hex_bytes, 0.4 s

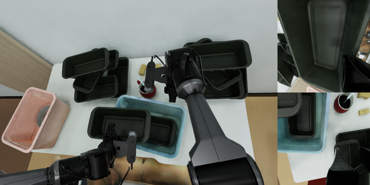R -31 580 253, -16 98 12, 17 -9 98, 37. L -254 627 76, -12 93 36, -12 35 -93, 7. Camera 880, -24 90 37, 97 26 0

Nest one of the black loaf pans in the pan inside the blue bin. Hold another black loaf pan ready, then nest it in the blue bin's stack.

6049447C276678C7929FE9FE7598A47A681C899FFF
